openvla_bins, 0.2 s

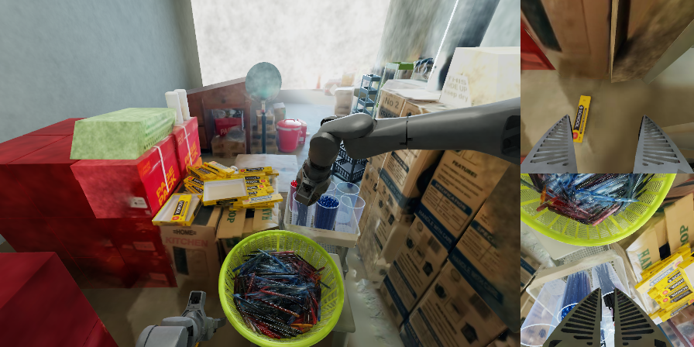R 165 101 773, 1 55 83, -86 -41 29, 20. L -194 540 770, 1 49 87, 100 -1 -1, 119. Base. Camera 670, -1 -86 -51

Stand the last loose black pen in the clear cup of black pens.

124 145 112 104 140 163 45 128 128 128 128 128 128 252 128 128 128
